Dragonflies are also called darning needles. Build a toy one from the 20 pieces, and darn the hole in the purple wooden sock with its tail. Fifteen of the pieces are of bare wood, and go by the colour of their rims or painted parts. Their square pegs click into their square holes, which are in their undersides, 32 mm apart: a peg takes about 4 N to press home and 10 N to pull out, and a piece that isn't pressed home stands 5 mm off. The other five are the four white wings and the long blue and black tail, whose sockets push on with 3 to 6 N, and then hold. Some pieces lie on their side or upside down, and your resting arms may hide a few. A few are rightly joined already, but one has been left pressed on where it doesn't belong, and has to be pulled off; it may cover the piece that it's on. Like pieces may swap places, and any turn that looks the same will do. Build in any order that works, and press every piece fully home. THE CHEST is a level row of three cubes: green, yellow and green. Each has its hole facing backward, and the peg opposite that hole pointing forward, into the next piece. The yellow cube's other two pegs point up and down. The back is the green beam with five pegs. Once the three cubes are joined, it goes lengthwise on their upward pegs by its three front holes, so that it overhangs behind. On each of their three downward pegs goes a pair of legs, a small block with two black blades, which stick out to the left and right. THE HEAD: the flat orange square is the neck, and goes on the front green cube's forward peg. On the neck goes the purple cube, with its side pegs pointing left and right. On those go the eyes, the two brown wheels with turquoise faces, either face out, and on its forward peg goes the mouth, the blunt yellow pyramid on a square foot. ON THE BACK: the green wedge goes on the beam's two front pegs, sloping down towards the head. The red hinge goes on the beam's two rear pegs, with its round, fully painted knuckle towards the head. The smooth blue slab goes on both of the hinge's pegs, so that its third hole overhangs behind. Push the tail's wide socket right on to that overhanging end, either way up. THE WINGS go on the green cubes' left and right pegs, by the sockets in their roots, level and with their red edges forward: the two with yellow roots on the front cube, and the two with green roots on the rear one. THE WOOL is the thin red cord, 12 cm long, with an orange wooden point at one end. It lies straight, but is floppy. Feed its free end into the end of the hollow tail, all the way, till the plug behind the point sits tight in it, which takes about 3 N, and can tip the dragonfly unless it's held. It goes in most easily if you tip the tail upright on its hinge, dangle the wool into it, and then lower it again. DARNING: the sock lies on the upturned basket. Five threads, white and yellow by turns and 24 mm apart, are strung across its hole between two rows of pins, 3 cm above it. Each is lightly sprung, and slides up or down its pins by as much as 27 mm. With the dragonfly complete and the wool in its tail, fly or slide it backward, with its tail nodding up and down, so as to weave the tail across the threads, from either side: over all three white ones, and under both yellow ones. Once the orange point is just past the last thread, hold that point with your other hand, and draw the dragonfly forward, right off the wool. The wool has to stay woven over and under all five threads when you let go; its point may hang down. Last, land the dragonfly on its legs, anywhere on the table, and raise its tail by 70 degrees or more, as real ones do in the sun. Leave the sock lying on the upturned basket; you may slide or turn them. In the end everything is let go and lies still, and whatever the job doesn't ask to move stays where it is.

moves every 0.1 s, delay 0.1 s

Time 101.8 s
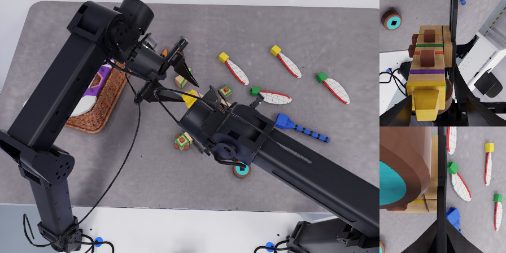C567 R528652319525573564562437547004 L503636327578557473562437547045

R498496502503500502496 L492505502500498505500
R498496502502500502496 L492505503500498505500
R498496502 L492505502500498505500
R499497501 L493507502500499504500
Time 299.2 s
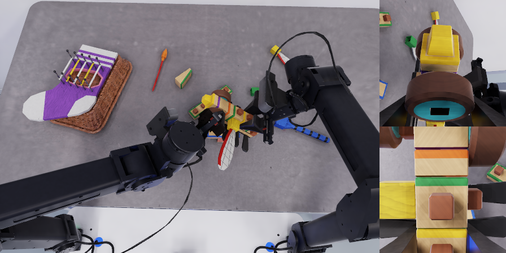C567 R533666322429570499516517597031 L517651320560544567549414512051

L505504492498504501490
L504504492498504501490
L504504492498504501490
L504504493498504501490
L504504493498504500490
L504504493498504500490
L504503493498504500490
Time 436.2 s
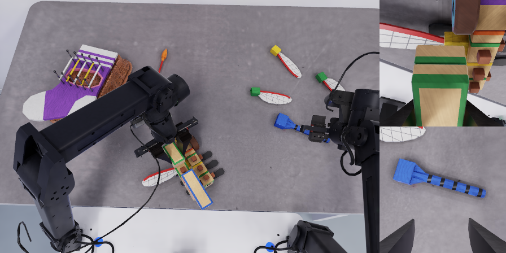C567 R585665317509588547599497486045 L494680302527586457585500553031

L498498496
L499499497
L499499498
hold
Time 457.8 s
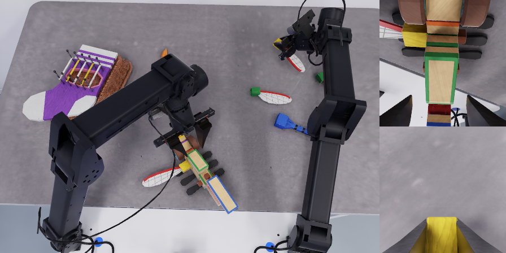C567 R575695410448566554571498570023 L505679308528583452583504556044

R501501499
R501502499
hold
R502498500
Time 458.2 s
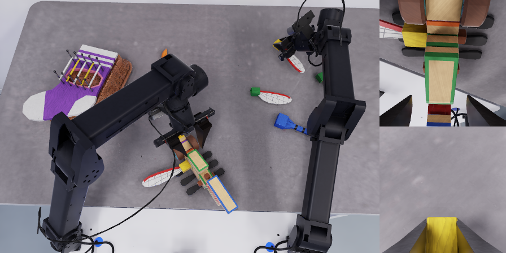C567 R575695410448566554571499570023 L505679308528583452583504556044

R502498500
R501498501
R502497501
R502498500
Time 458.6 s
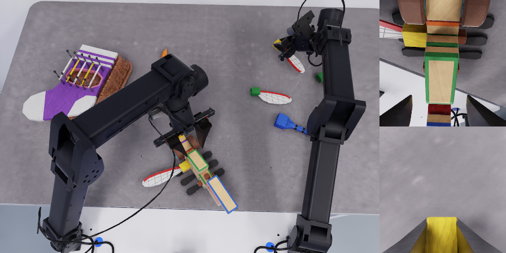C567 R575695410448566554571499570023 L505679308528583452583504556044

hold
hold
R501496501
R501496501
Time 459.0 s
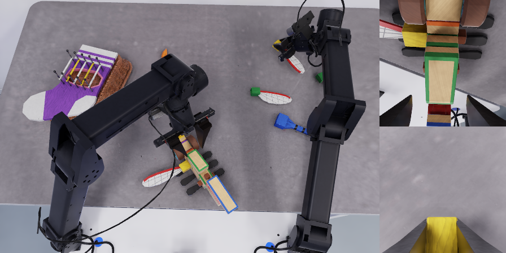C567 R575696409448566554571499570023 L505679308528583452583504556044

R502496501
R501497501
hold
hold
R501501499
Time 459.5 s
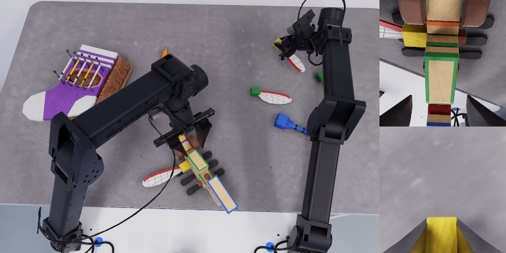C567 R575695410448566554571499570023 L505679308528583452583504556044

R501501499
hold
hold
hold
L499500499503504499473
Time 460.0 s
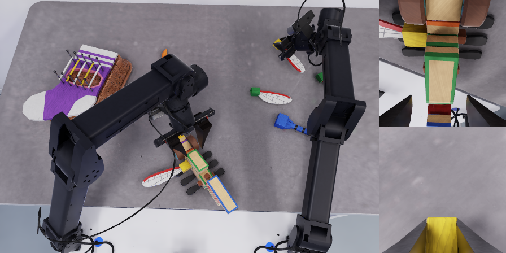C567 R575695410448566554571499570023 L505679308528583452583504556044

L499499499506507499473
L500497499510513499485
L501495499513517498500
L499493499517522498500
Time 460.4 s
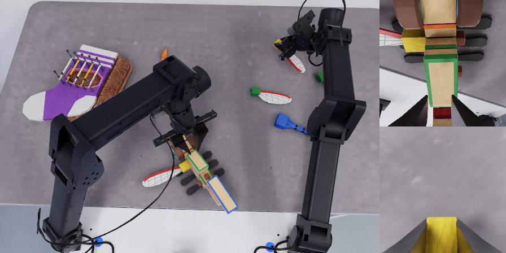C567 R576695410448566554571499570023 L504679307521588458591497541019

L499491500519524498500
L500490501520526499500
L501490502520527499500
L500488504520527500500
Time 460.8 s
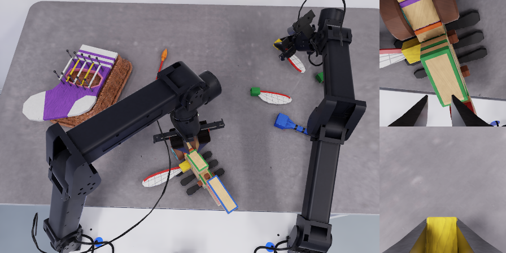C567 R576695410448566554571499570023 L504676306511596475599491508019

L501486505519527500500
R491499498498501501490 L501484505519527501500
R481498495495502501490 L501484505519527502500
R463494492491504501490 L502484505520527502500
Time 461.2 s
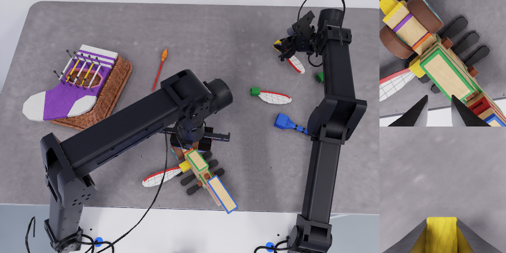C567 R573695408448567552572502570023 L505671307504600492597494476019

R451492488488506501490 L502484506520527503500
R442492479484508501490 L504485507520527504500
R439492473481510500490 L505487508519527504500
R439492467481512498490 L505488508520526505500
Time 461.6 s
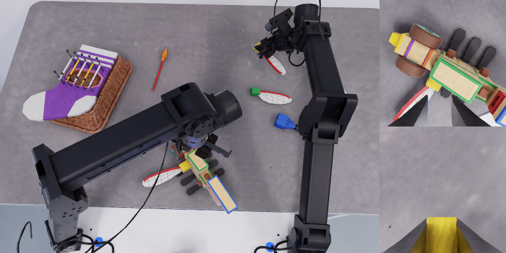C567 R552691402450575543576514563023 L505667307500599515583508445019

R441492462482512497490 L506488509520526505500
R446492458483513496490 L507488508520525506500
R450491455484514495490 L508489508521525507500
R455491450486515494490 L507491507521524508500
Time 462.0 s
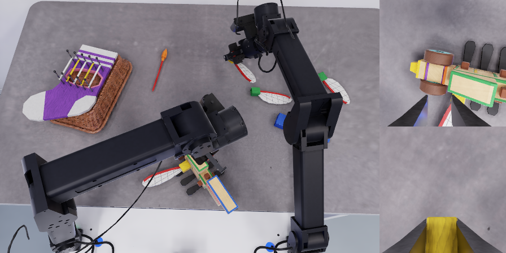C567 R528687386458586531584524548023 L506664309499592538559531426019

R458491446487515493490 L508492507521523509500
R464490444489516491490 L507491506522522509500
R468490441490516490490 L506490505522522510500
R477491446493515491490 L505487503522520511500
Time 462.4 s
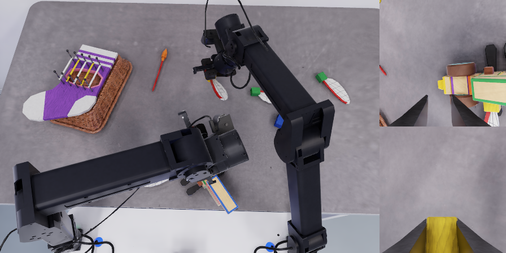C567 R511683364472593522593521531023 L506664310501580560529557423019

R484492452495514491490 L505487502523519512500
R492494464498512492490 L503488500520516511500
R495495471499510493490 L502488501518513509500
R499496481500508495490 L502493507514509506500
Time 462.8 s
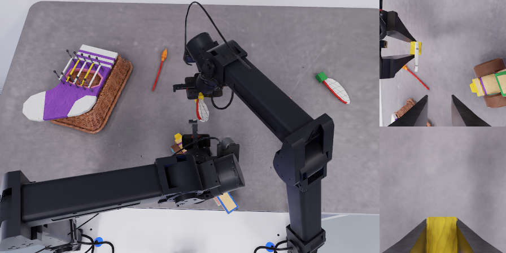C567 R505680347483596520598514517023 L506662310504561579499579438019

R501497488500506497490 L504498512510506504500
R502498495501503498490 L505500513506503500500
R502499499501502498490 L505500511503501498500
R502499501 L504499507501500497500
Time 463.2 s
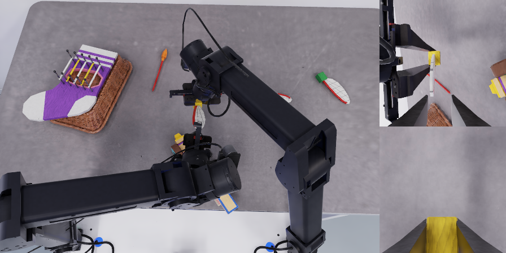C567 R504680344484597520598513514023 L506663313505557582493582444019

R502499501 L504498503501500497500
R501499502 L504498501500501497500
R502499502 L504498501500500497500
R502499502 L504498501500500497500
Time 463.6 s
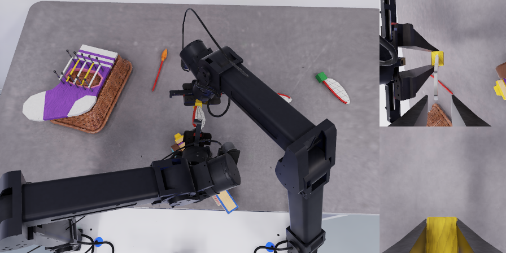C567 R505680344484597520598513514023 L506663314505556583493583444019

R502500502 L503498500500500497500
R502500501 L503498500500500497500
R502499501 L503498500500500497500
R502500502 L503498500500500497500
R501499502 L503498500500500497500
R501499502 L503498500500500497500
R502499502 L502499500
R502500501
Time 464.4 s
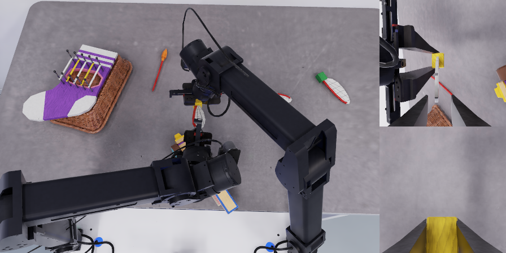C567 R504680344484597520598513514023 L507663314506556583494583444019

R502500501
hold
R502500501
R502500502
R501500502
hold
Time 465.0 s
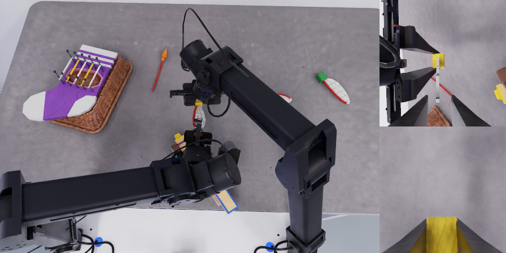C567 R505680344485597520598512514023 L507663314506556583495583444019

hold
hold
hold
hold
hold
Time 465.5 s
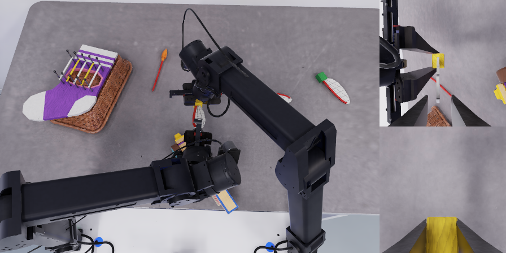C567 R505680345486597521598512513023 L507663314506556583495583444019

hold
L501502504
L501504507
L502508513
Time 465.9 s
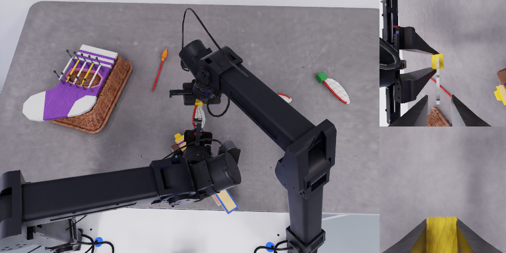C567 R505680345486597521598511513023 L507663315507556583496583444019

L503512516
L503510511
L503508509
L503507509
